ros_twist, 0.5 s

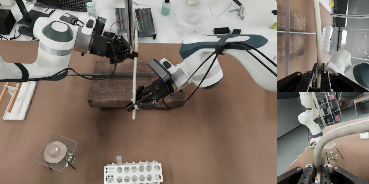R 353 -11 286, -45 85 -28, 87 36 -33, 11. L 543 -23 357, 1 -93 -36, 6 -36 93, 11. Camera -11 -29 932, 55 -2 -83, 1 -100 2

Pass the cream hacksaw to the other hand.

right_twist: {linear: {x: 0.000, y: -0.001, z: 0.001}, angular: {x: 0.00, y: 0.00, z: -0.01}}
right_gripper: {position: 0.042}
left_twist: {linear: {x: 0.001, y: 0.000, z: 0.001}, angular: {x: 0.00, y: 0.00, z: 0.00}}
left_gripper: {position: 0.000}
